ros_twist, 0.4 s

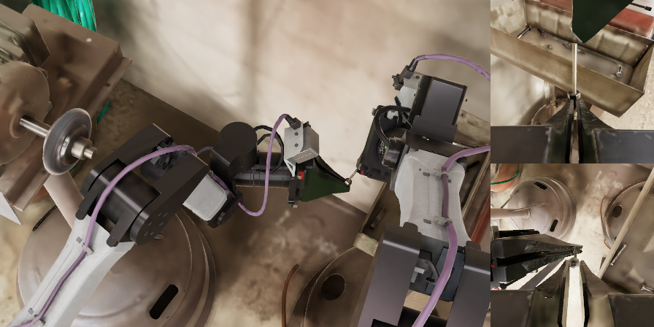R 386 -236 1064, 58 21 -79, -4 -96 -28, 10. L 382 -211 984, 6 -100 0, -99 -6 11, 3. Camera -60 -99 1907, 45 5 -89, 11 -99 0

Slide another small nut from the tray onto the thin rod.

right_twist: {linear: {x: -0.002, y: 0.000, z: -0.004}, angular: {x: 0.00, y: 0.00, z: 0.00}}
right_gripper: {position: 0.000}
left_twist: {linear: {x: 0.000, y: 0.000, z: 0.000}, angular: {x: 0.00, y: 0.00, z: 0.00}}
left_gripper: {position: 0.000}
